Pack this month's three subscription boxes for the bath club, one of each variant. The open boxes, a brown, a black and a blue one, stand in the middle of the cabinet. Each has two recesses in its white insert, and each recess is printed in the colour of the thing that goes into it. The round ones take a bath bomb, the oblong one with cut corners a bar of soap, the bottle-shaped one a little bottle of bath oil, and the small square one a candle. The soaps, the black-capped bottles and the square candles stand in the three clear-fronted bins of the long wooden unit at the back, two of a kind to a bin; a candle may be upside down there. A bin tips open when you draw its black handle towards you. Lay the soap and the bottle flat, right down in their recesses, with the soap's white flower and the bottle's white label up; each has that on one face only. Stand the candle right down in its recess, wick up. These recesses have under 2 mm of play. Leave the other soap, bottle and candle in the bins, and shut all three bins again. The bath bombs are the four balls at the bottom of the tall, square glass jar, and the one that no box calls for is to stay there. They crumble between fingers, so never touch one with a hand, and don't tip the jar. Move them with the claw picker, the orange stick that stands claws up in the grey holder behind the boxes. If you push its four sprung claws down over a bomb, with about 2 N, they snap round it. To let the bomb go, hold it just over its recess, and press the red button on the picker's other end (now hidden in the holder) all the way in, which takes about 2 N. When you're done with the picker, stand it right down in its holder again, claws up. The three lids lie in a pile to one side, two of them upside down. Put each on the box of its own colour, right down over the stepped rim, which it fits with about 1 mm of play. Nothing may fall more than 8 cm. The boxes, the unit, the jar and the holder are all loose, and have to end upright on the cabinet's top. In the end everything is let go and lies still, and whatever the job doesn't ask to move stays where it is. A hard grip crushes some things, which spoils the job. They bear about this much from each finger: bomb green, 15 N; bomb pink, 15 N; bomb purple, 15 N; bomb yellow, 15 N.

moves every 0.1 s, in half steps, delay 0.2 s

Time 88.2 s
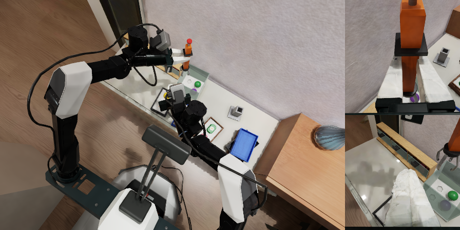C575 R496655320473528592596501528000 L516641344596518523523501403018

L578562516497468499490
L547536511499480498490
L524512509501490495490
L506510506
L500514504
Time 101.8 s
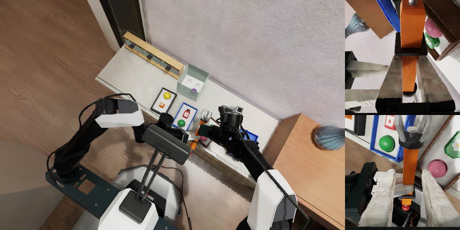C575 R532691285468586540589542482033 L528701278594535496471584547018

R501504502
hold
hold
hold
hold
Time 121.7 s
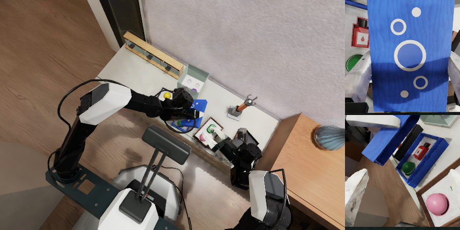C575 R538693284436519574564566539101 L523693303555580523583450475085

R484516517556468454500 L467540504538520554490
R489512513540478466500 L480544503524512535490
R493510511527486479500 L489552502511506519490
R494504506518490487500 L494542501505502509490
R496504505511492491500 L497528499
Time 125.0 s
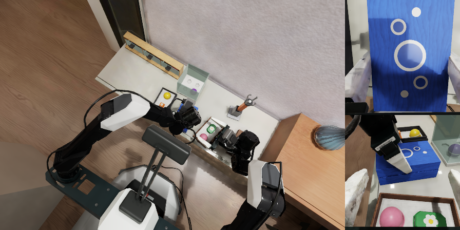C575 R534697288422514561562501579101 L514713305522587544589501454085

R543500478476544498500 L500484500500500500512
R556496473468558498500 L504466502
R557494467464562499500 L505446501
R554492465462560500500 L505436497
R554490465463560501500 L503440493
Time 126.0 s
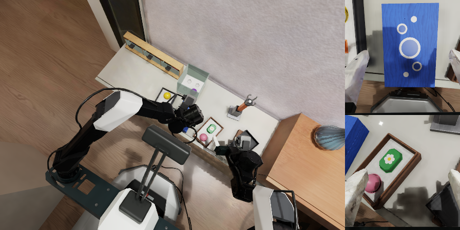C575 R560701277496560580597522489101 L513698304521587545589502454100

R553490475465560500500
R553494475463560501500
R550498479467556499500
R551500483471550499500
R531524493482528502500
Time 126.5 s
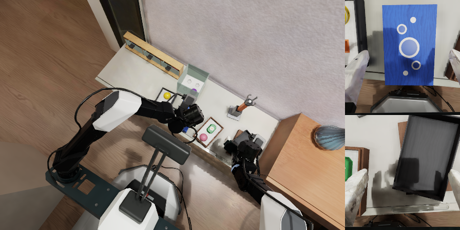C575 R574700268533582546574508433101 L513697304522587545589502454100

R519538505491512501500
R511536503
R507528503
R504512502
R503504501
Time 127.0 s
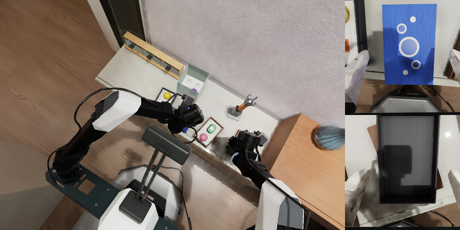C575 R579706267539587529561499421101 L513697304522587545589501454100

hold
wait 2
R507512503501498502500
R511524507
R512536504
R510540501497500502500
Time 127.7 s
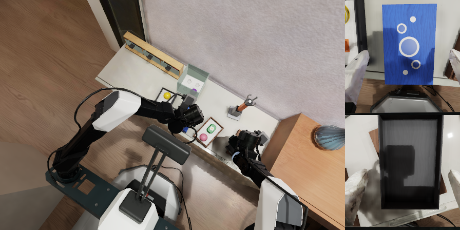C575 R580708269539587531561501421101 L513697304522587545589501454100

R506532499
R507522500
R504508502500500500475
R501504502500500500475
R500500500500500500486
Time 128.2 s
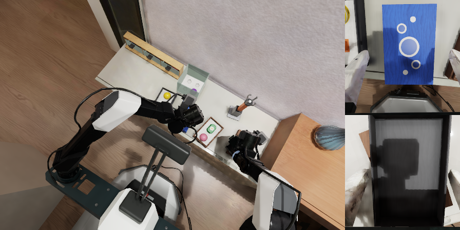C575 R582715269538588530561501421096 L513697304522587545589501454100

R500500500500500500492
R500500500500500500491
R500500500500500500491
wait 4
R498474501 L502496496492496491500
R499446503 L505492492483492480500
R476436526517502520490 L507474489472484461500
R457436552531506540490 L507462484463476447500
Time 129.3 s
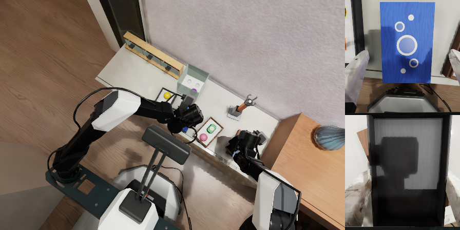C575 R582714268537589528561499421085 L514697302525587542590496456100

R444456562537508553490 L505456485460474442500
R441472564538510559490 L504458488458474443500
R438480564536510560490 L513472499458474443500
R438482564538510559490 L521482511458476443500
R435484563536510560490 L528496523459474445500
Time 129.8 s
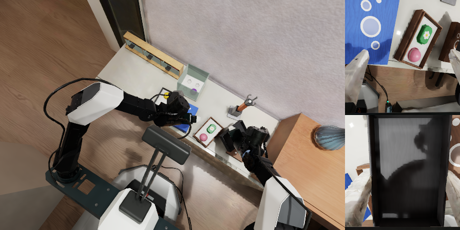C575 R569703281502586551547544423085 L518687297559578520581443486100

R433486559536508560490 L531508528459474448500
R432486561538508561490 L531510528465478454500
R433488559538508561490 L528518523469482460500
R435490554534506556490 L531520516480488475500
R437492550531506551490 L532522513493494488500
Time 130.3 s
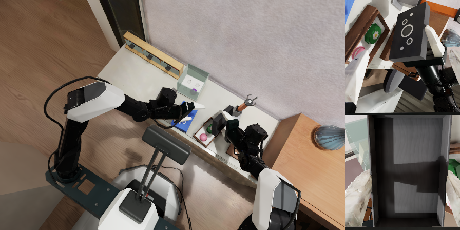C575 R554697298469554578503583444085 L527683301587547512543414527100

R450496537523504538490 L527518507
R462498526516500526490 L521512504
R475496517510500517490 L511508503
R483490515510502513490 L504506502
R489492509507500507490 L501506502
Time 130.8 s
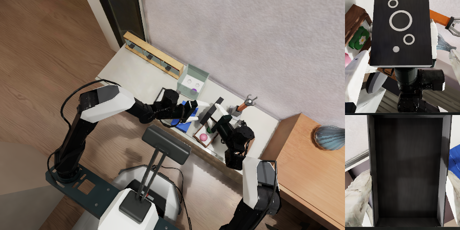C575 R543696308459525588470587462085 L532686303591540513534412534100

R493494504 L501504502
R497496502 L501504502
R497492502 L501504502
R497492502 L500504500
R497494502 L500504500
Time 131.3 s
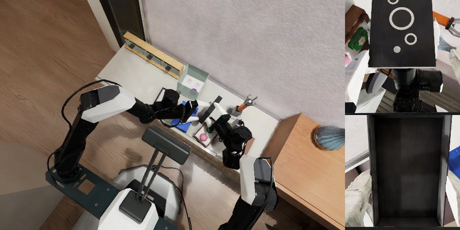C575 R541695309458520589467587464085 L533686303591540513534412534100

hold
hold
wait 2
L511510503
L520518506500500496500
L528524504
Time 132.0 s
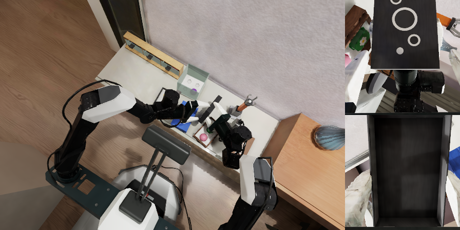C575 R541695309458519589466587465085 L533687303591540513534412534100

L532524502
L526514500
L519508500
L509504499499500503475
L503502498499500503475
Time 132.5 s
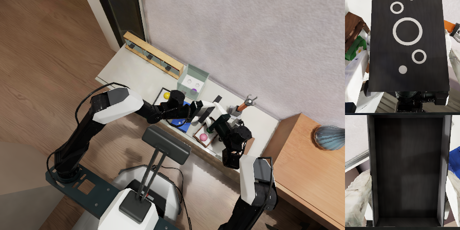C575 R541695309458519589466587465085 L539691305592538513532412534100

L502500499500500500486
L500498500500500500491
L500500500500500500491
L500500500500500500491
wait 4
R502500499500500500517
R500500500500500500517
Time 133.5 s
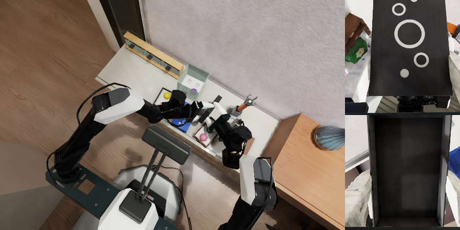C575 R541695309458519589466587465085 L540692305591539513533412535085

R502502499499500498512
hold
hold
hold
hold
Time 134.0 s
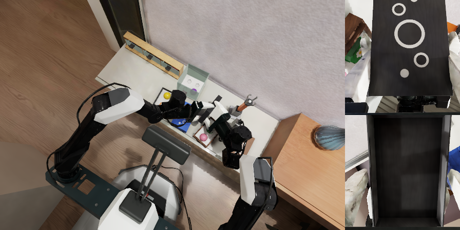C575 R541695309458519589466587465100 L540692305591539513533412535085

R515494475
R528486450
R517488447516494481500 L475488494511502510490
R499498456532488460500 L449476489521504520490
R466510479546478444500 L409452481537508534490
R447518497553472433500 L386432478549510543490
R440522506558470430500 L372426475551512546490
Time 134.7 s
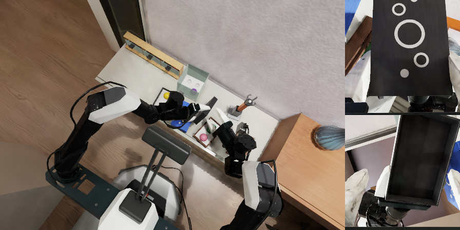C575 R542691301455512588488597480100 L532692303586549516544414524085

R437516508559468431500 L372430470551514546490
R440516509557470432500 L382472499555514551490
R442514509557472432500 L395510527558514553490
R444512508554472434500 L412560559559512558490
R446512507550472437500 L422590571557512559490
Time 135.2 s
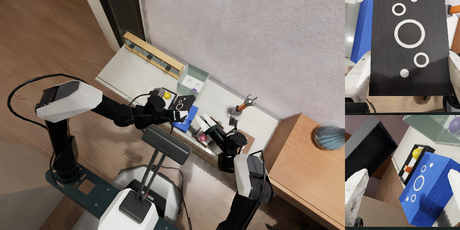C575 R529694301438504578549579536100 L503680302563568538577440479085

R450506510549474442500 L432596577551508553490
R452500510548474445500 L436596567546506549490
R462500507537480457500 L459580544529504532490
R473502505525488468500 L476570519512502516490
R482500504517492478500 L490544506504502507490
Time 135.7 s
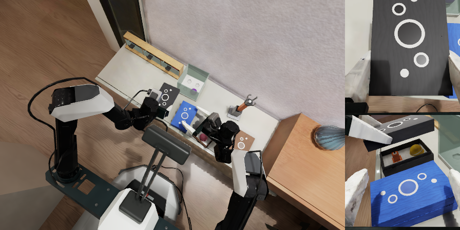C575 R517697303424510565565519573100 L487698318538566565589493454085

R488498503511494487500 L496526500
R495496503506498494500 L499516498
L500512500
L498508501
L497506499
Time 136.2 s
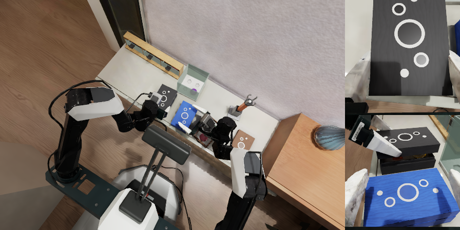C575 R513698304422514561562501578100 L485707320535565567589499454085

hold
hold
hold
hold
L498506501
L498510501
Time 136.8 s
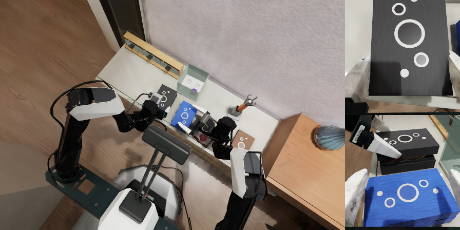C575 R513698304422514562562501578100 L485708320535565567589500454085

L497516499
L499516498
L499518498
L499518498
L499520498
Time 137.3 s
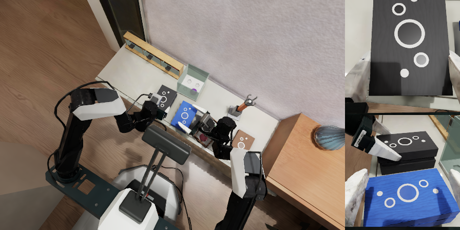C575 R513697304422514562562501578100 L485710320536565567589499454085

L499520498
L499510498501500502490
L500496500
L499496498
hold
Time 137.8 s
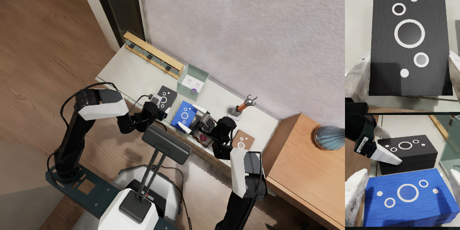C575 R513697304422514562562501578100 L485712320536564568589499454085

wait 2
R519504489493512500500 L499500498500498500516
R540508478486524497500 L499500498500498500516
R572512456476540496500 L501486502500500500512
R596514442469554495500 L502470503
R608514432465562493500 L503448501
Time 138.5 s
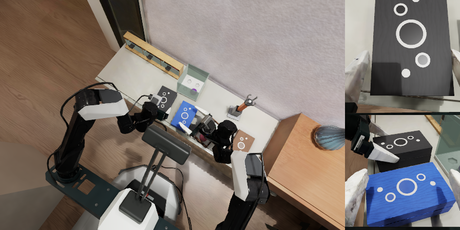C575 R517698302430519569571504570100 L485712320535565568589500454099

R609510429464562494500 L501434495
R606510428464560494500 L501440490
R606512428464560494500 L499448491
R605512427464562494500 L500464493
R605514427464562494500 L501472495
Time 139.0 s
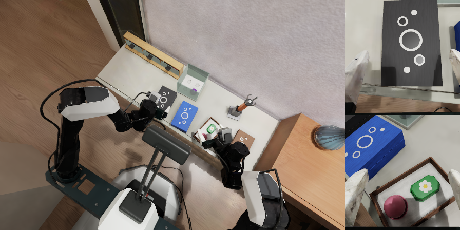C575 R544701287475546585597514520100 L484702319534565568589501454100

R605510431465560493500 L503484498
R607508433465560493500 L502492499
R596510442470556493500 L503496501
R587512451475550494500
R554528477485528498500
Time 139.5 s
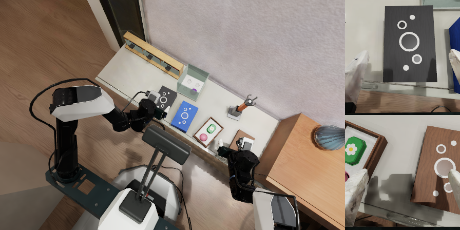C575 R569705270521571567593506463100 L484698318535565568589501454100

R529540498493510500500
R510540505
R505534501
R503518501
R503508501
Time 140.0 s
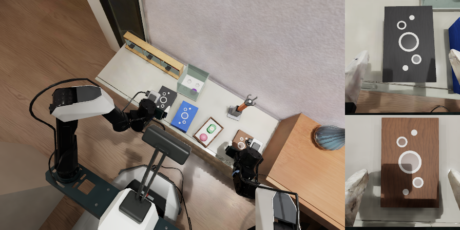C575 R579711266534576555585500447100 L484698318535565568589500454100

R502506499
R502506499
R502506499
R501506497
R502504499
hold
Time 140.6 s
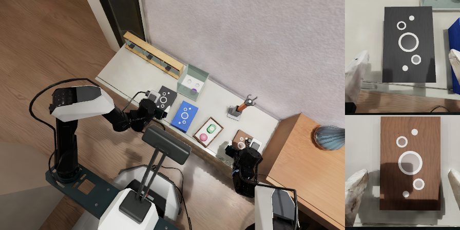C575 R579712267534576555585500447100 L484698318535564568589500454100

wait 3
R505512504497500499500
R510526508496500500500
R512534512
R512536512
R508528509
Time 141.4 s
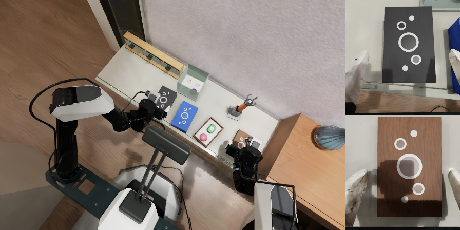C575 R581715268534577554585500447100 L484698318535564568589500454100

R504520507
R502508503500500500475
R501502502500500500475
R501498502500500500486
R501498502499498498492
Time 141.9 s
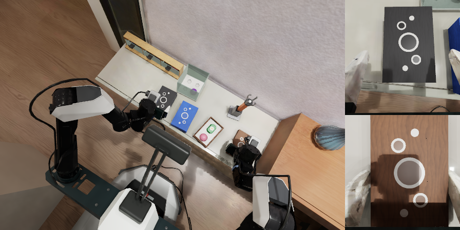C575 R582720269533578553584500446088 L484698318535564568589500454100

R501498502499498498491
R500500500500500500491
hold
hold
hold
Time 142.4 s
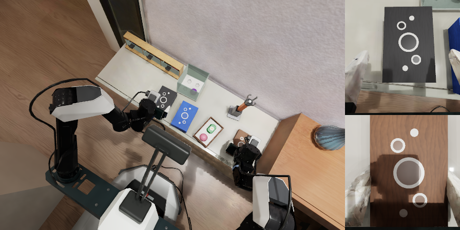C575 R582720270533578553585500447085 L484698318535564568589500454100

hold
R497470499 L507504496502512496500
R494442501 L515506491502522492500
R454428524503506498490 L526510482503542486500
R415430545508512498490 L535508481507556481500
R371450558505510501490 L535510481509560480500
R358464559502512503490 L534512479507560481500
R356470560504510502490 L536510483506560480500
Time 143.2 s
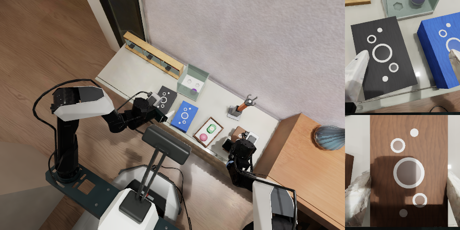C575 R574709273540577550580498439085 L493696314566554553567490426100

R361474557504508502490 L538508486508560479500
R399496543502504503490 L539510488511560479500
R435518528501500502490 L540512485508560479500
R475528508 L540514485506560480500
R491526501 L540514485508560479500
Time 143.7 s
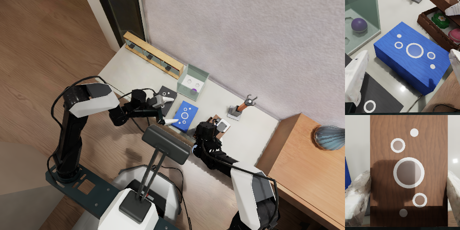C575 R546704284543577548574501432085 L503695307594534509514488402100

R498518501 L538510489508556479500
R500512500 L536510490506552482500
R499508498 L527510495504538488500
R499506498 L520508497502524492500
L511506495501516495500
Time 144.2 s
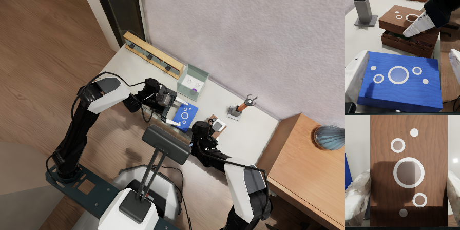C575 R544708285544576547573501431085 L513696302591517463463496407100

L509506495500514496500
L505506497501508497500
L502506499
L499506498
L499506498
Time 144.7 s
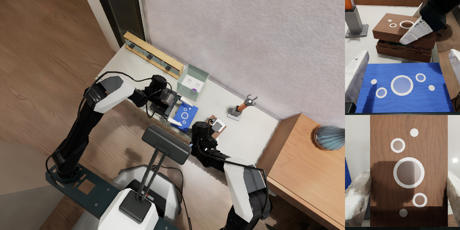C575 R544709285544577547573501432085 L515696301587513453452500412100

L497506499
L497506499
L499504498
hold
hold
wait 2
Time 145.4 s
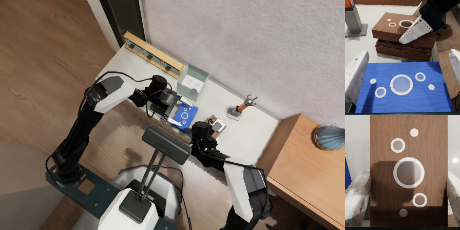C575 R544709285544576547573501432085 L515696301587513452452500412100

R499504498497502502490
R498510497
R499514498
R501516497
R501516497
R501518497
R499518498
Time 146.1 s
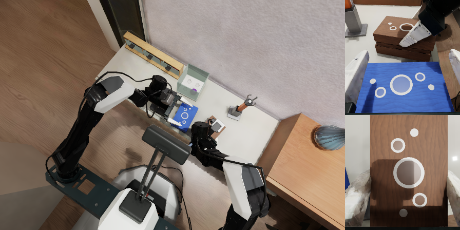C575 R543711285543577546572500431085 L515696301587513452452500412100

R500522496
R500510496
R499494498
R499494498
R499496498
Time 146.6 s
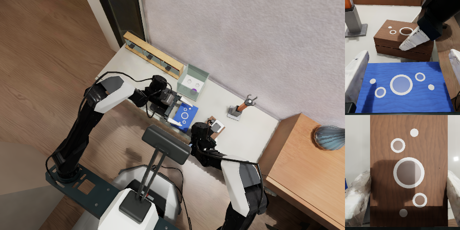C575 R543714285543577546572501431085 L515696301587513452452500412100

hold
hold
R499500498500500500517 L478494511499486505500
R501500497500500500517 L459488521500472512500
R500484500500500500512 L421474536500452519500
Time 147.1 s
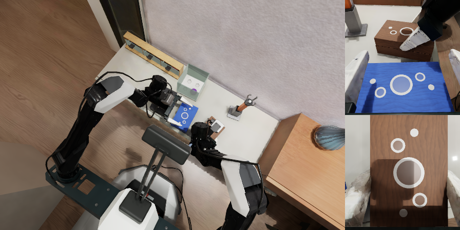C575 R543714285543578546573500431087 L515697301587514453453499412100

R500466504 L399458545500438523500
R499442503 L383456546500432526500
R494426501 L381456542500432526500
R506420480507494500500 L379460543500432526500
R522420459511486498500 L381460542500432526500
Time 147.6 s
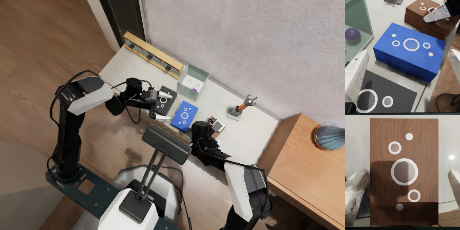C575 R544708284544578544572498431100 L494692311594533496499491400100

R552432428516478495500 L386460539500434526500
R572444414519472493500 L391460536498438524500
R585450401520474490500 L419464528500454516500
R589450401520476490500 L444468523502468511500
R582452408520478490500 L465480516501478506500
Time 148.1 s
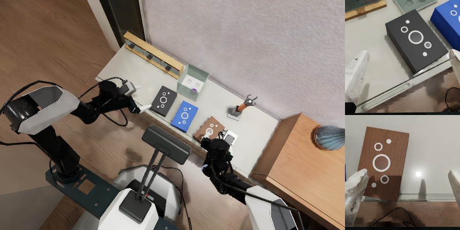C575 R552692271536571560585502447100 L467685321572554544554496416100

R580454412519480489500 L475486513500484504500
R562468432513486490500 L488488507501492502500
R552476447506496491500 L494490506
R534486468504496495500 L498492504
R525490475502498496500 L498494504
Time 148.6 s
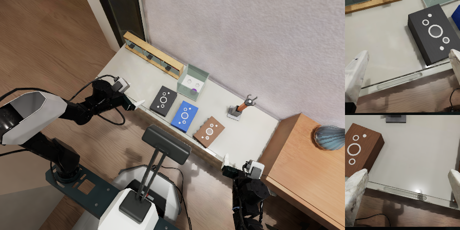C575 R568682252525559576594503467100 L460683324562558553565499424100

R515494486 L499494503
R507498493 L499494503
L499494503
hold
hold
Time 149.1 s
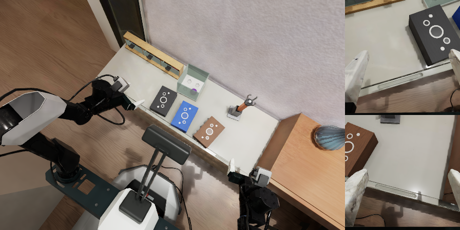C575 R571681249525558578595502468100 L460682324562558553566500424100

hold
hold
hold
hold
hold
